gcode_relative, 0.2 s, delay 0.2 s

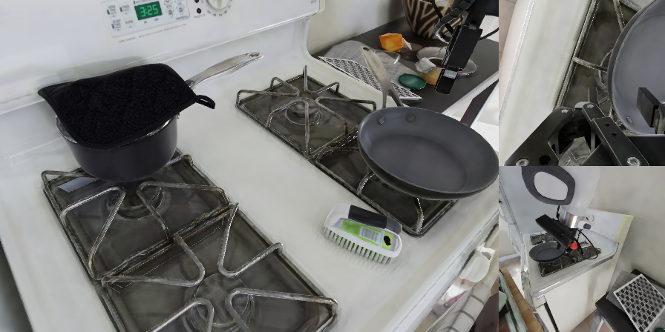R 347 -109 124, -4 38 -92, -11 92 38, 44. Camera 332 509 420, 39 -60 -69, -82 -57 3

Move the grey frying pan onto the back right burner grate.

G91 G1 X-0.2 Y3.3 Z-8.2 A0.0 B0.0 C0.0 S43.7
